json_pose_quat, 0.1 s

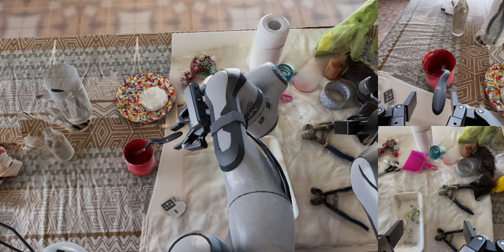R 346 -352 367, 45 0 -89, 1 -100 1, 88. L 437 59 154, -10 70 -71, 99 13 0, 54. Camera -16 44 1112, 45 -2 -89, -5 -100 0
{"right": {"position": [0.346, -0.352, 0.367], "rotation": [0.002, 0.973, 0.008, 0.232], "gripper": 0.088}, "left": {"position": [0.437, 0.059, 0.154], "rotation": [0.289, -0.608, -0.695, -0.251], "gripper": 0.054}}

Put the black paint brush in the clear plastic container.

{"left": {"position": [0.443, 0.061, 0.150], "rotation": [0.285, -0.620, -0.684, -0.256], "gripper": 0.013}}
